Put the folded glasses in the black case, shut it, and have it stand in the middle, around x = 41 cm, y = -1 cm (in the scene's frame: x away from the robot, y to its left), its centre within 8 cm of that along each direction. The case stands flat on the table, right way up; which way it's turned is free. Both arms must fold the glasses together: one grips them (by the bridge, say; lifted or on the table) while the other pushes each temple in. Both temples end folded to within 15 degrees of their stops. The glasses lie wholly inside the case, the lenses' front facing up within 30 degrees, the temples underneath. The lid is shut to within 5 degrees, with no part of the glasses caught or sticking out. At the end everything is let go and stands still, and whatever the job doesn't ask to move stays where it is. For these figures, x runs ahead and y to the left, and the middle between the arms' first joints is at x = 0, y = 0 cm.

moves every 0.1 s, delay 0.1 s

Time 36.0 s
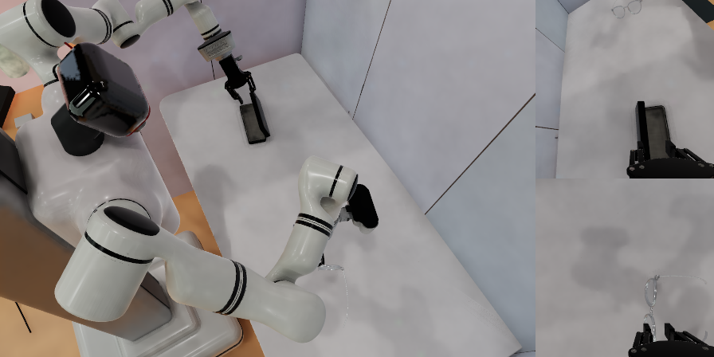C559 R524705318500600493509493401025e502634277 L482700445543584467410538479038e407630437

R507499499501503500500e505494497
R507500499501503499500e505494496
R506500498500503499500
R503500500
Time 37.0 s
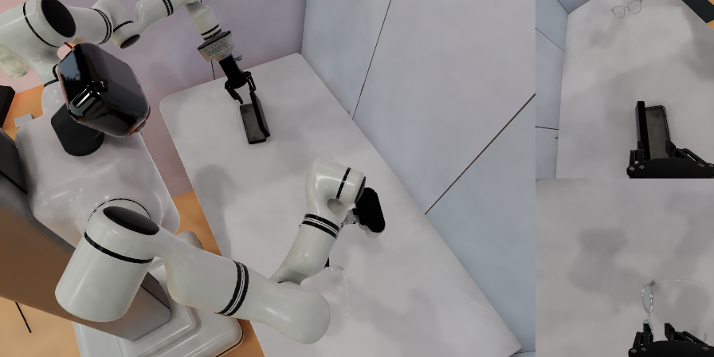C559 R528706318501600494504494400025e503633277 L482701445543584467410538479038e409630437

R499522498 L513518495
R499522498 L513518495
R499520498 L511515494
R499518498 L510513493
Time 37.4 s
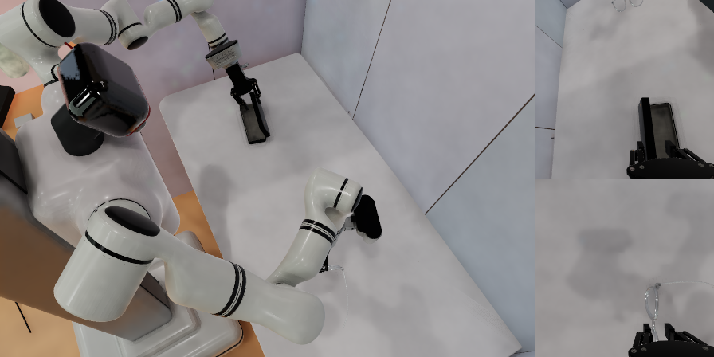C559 R528715317501600493504493400025e501636277 L487708444543584467410538479038e414630435

R499516499 L508513493
R499515499 L507513493
R499509499500499500474 L504507495499500500462
R499504499500499501474 L502502497499500500462
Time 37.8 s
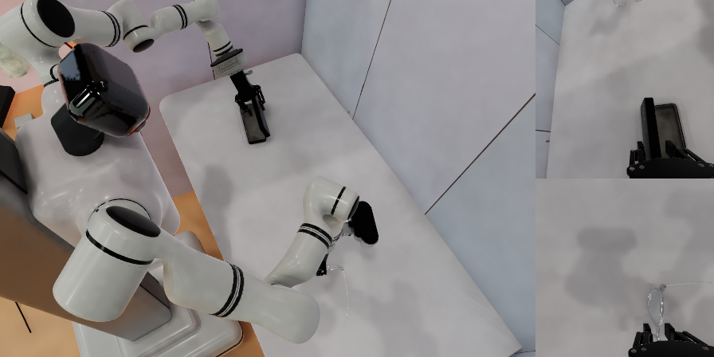C559 R527720317501600493504493400014e500637277 L489713442543584467410538479025e417631434

R500501499500500500486 L502500498500500499475
R500501499500500500495 L500500498500500500485
R499501499500500500495 L500500498499499500485
R499501499500500500495 L500500499499500500485
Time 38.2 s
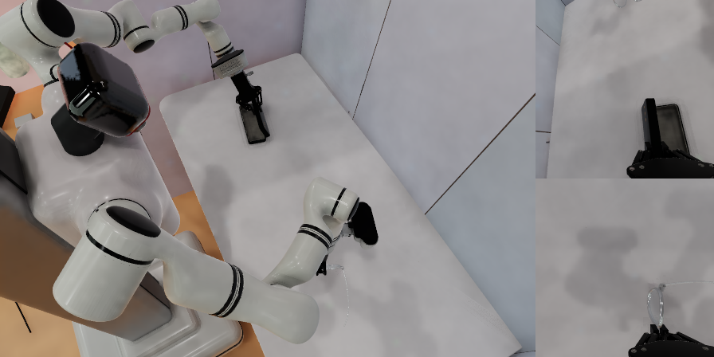C559 R528720317500600494505494400006e500637277 L489712442544584467410538479015e417631434

R499494499 L500496499
R500487499 L500491498
R501479499 L500486499
R501475500 L499485500
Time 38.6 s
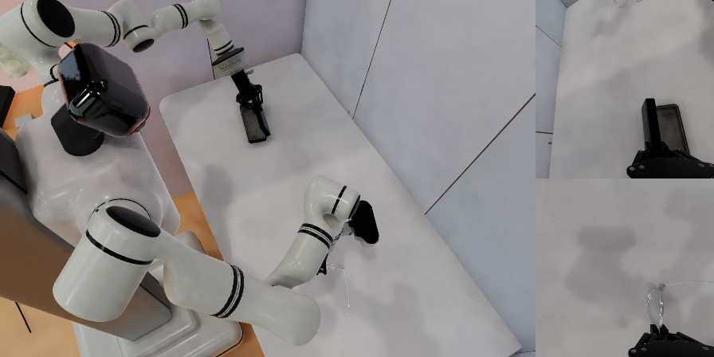C559 R527715317500600494504494400006e500636276 L490709442544584467410538479015e416631434

R500485499 L499491500
R500496499 L499497500
hold
hold
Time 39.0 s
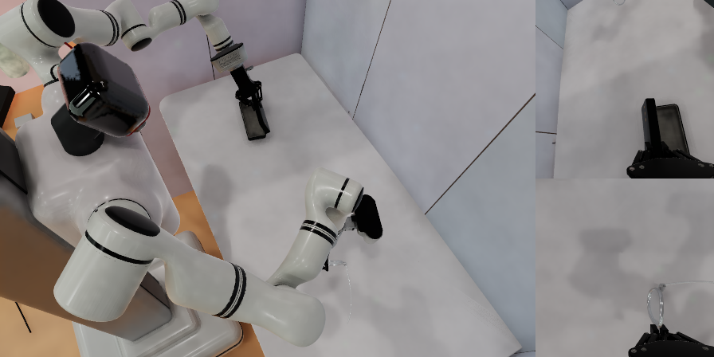C559 R527711317501600494504494400006e502635275 L489707442543584467410538479015e414632434

hold
R498498501501499501495 L503500492500496501490
R497496502503499502495 L507500486501492502490
R496492504505499503495 L510502474501488502490
R494490505506498504495 L512503470501485503490
R493488507508497504495 L514503466501484502490
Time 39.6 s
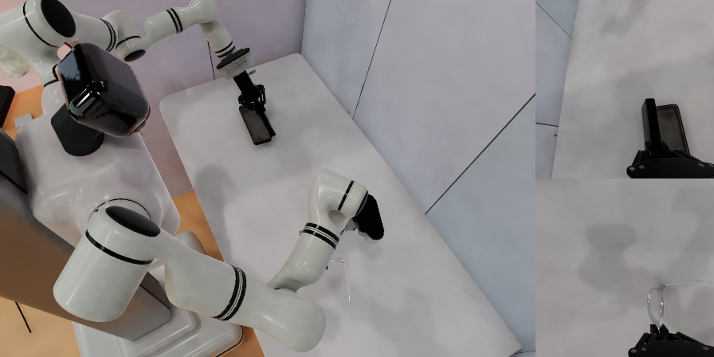C559 R526708319496600500507501400006e502634273 L493707434545586476414535463015e410638429

R492488508509497505495 L515502467501483502490
R491487508510498505495 L516501465501483501490
R491487508510498505495 L516501466501484501490
R492487507509497505495 L516501465501484500490
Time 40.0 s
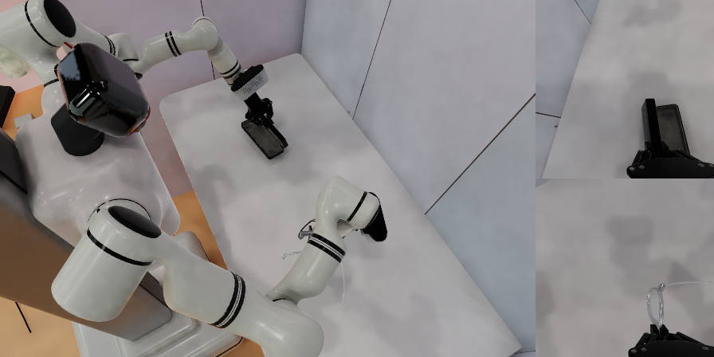C559 R523704323490599513510514401006e501634270 L499707423547587488424533444015e410645421

R492487508509497505495 L516500465501483500490
R491487508510498504495 L517499464501483499490
R491487508510498504495 L517499464501484499490e515505478
R492487508510497505495 L518498463501484498490e517502481
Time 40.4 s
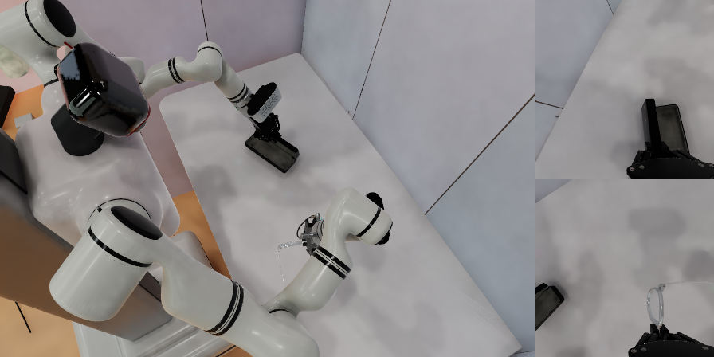C559 R518697327482595527513530405006e500634266 L505708407547588503444533424015e416651407

R492487509510498505495 L519496467502484497490
R492487508510498504495 L518497466501484497490
R491487509510498504495 L517498463501484497490
R492487509510498504495 L517497469503486496490
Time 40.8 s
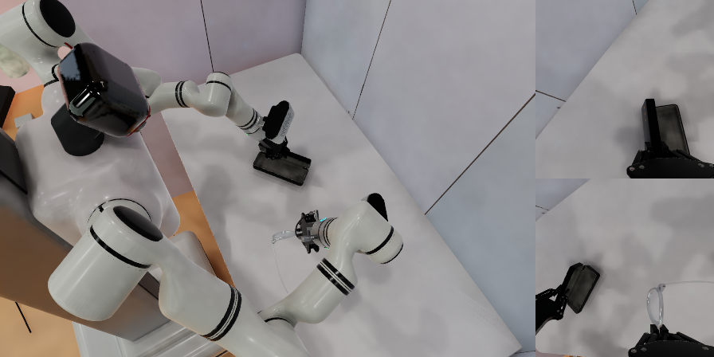C559 R515692331475588540514544411006e498635264 L512708394546587516467533412015e425649400

R492487509510498504495 L517496473504488494490e536477506
R491487509510498504495 L512501480504493493490e522484505
R490488509510498504495 L507506491503497497490
R490488509510498504495 L504510498
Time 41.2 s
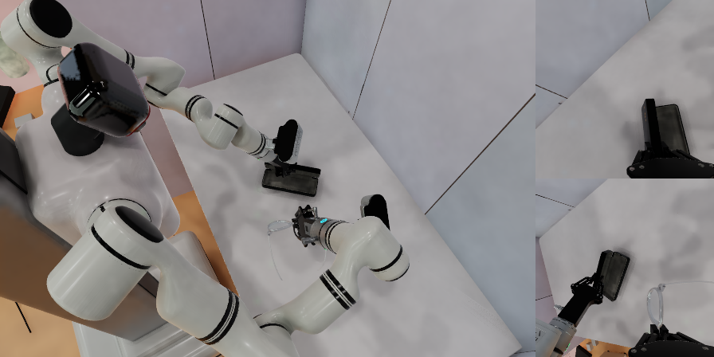C559 R512686335469580552514557419006e496636262 L516709387548584526481538410015e435644400

R491488509511498503495 L503512494
R491489509511498503495 L502507497500501499523e507492507
R491489509510499504495 L501502498500500499523e510489510
R491489510510499504495 L495489497500501500519
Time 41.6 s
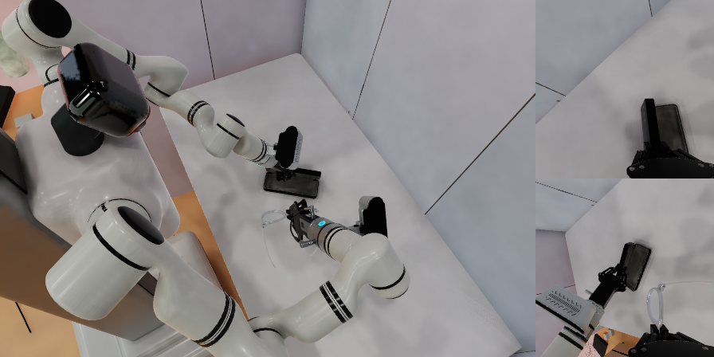C559 R508681339464570562513569429006e494638262 L516713386548584526482538409033e436642401

R491489509511498504495 L489478493
R491489509511498504495 L485475493498502499500
R491489509511499503495 L483476495497502498500e500490523
R490490510511499503495 L480483500494505495500e489490539
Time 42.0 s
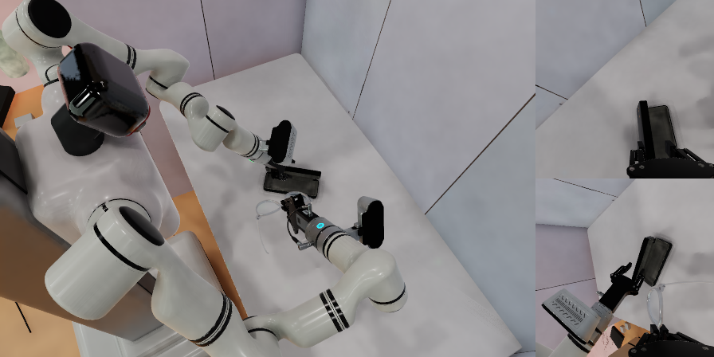C559 R505677343460558571512580442006e492640262 L511703382550584522481535409037e434640408

R491491509511499503495 L482486502492510493500
R491490509511498503495 L479490506489510492462
R491490509511499504495 L478489505488510491462
R491490510511499503495 L477489505488510491475e444487544
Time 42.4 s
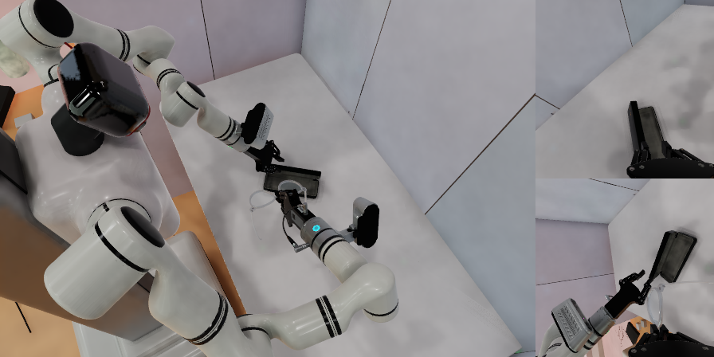C559 R502673347456544578509589455006e489643263 L503697381562578500469525408005e421637425

R491491509511499503495 L477488505488511491495e439482538
R491490509511499503495 L477487504488511491500
R491490509511499503495 L477488504488510491500
R491490510511500503495 L477487501488510491500
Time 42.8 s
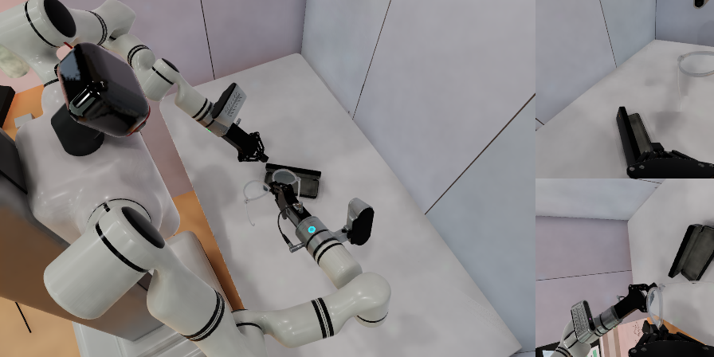C559 R499669350454531583507594468006e486646266 L495692381570568479458515410000e400631437

R491491509511500503495 L476488499488511491500e456474510
R491490509511500503495 L477488494488511490500e470476508
R491490509511500503495 L480486490486509491500
R491490509511500503495 L480486482488512490500
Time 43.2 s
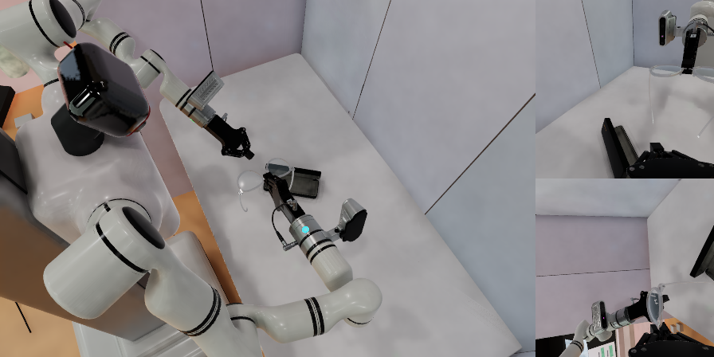C559 R495665354453516586504599483006e483648269 L486687379573552456446506416000e385621442

R491490509510500503495 L481486479488512490500
R493491508509500502495 L481486473488512489500
R494493506508500502495 L483485470487512489500e515507500
R495494505506500502495 L483485468487512490500e519512498
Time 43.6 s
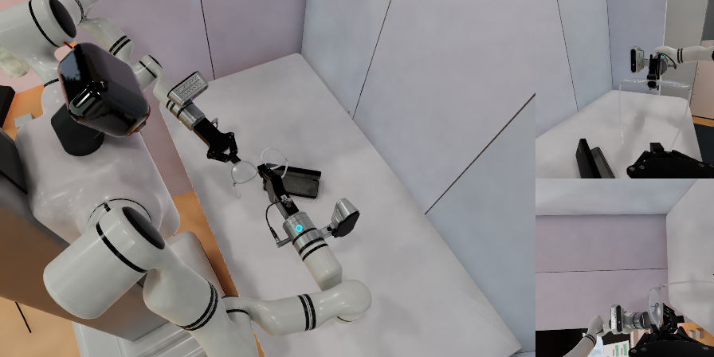C559 R492662357452502588500600498006e481651272 L476682368569530434431501428000e386619443

R496495504505500501495 L487485472488511491500
R498497502503500500495 L489490478492508494500
L491492482493506495500
L492492484493506495500
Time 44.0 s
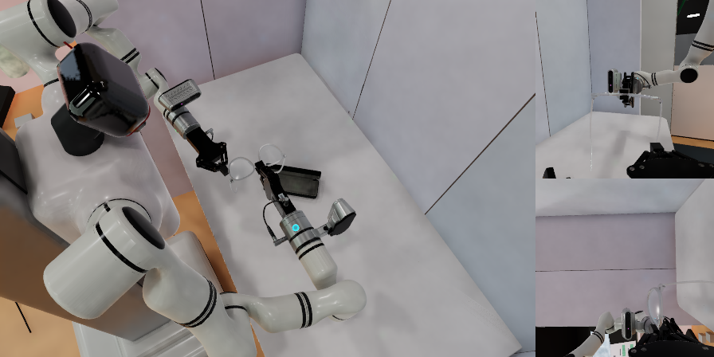C559 R491661358452498588499600502006e480651273 L472678360563515424423500436000e391624441

Re503498495 L492493484494505495500
Re503497494 L494493486495504496500
R502500499 L494496489496504497500
L496498494497503498500
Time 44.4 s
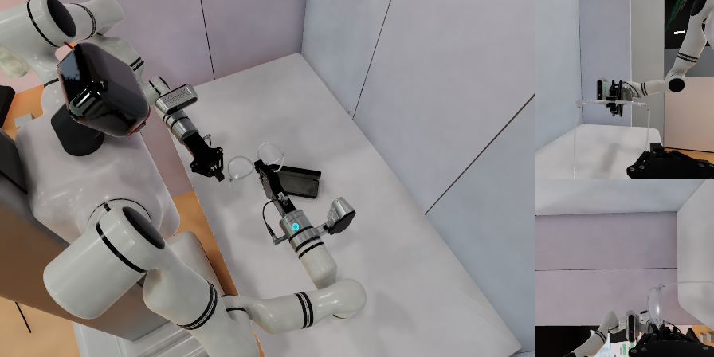C559 R491660358452497588499600502006e481651272 L469676356559507420419500441000e393628439

L497497494498502499500
L497496493498502499500
L496496491497503498500
L496497492497503497500
